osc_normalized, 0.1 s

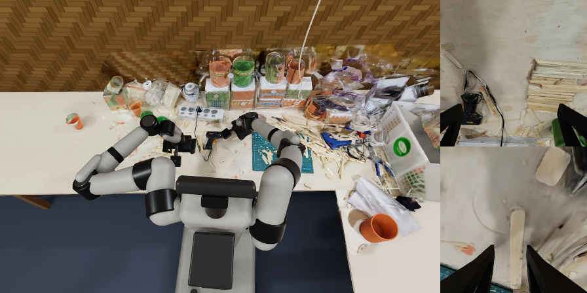R 503 -87 18, 0 0 -100, 86 51 -1, 31. L 315 178 179, 2 -1 -100, -1 100 -1, 89. Camera -199 -22 1207, 47 3 -88, 6 -100 0

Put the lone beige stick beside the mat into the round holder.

[-0.005, -0.004, -0.020, 0.000, 0.000, 0.000, 0.29, 0.000, 0.000, 0.000, 0.000, 0.000, 0.000, -0.98]
